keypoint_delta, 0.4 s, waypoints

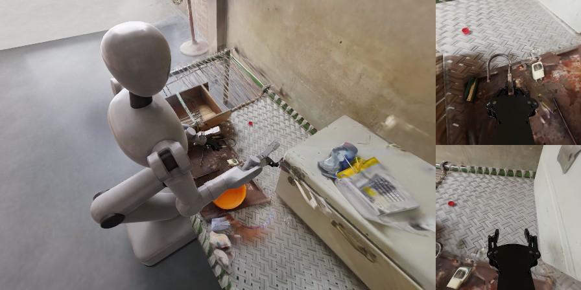R 323 1031 675, 62 58 52, 65 0 -76, 69. L 22 1117 829, 76 63 14, 17 1 -98, 11. Camera 1181, 0 80 60, 100 -1 0

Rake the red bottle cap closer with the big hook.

L577502580503493521504493500
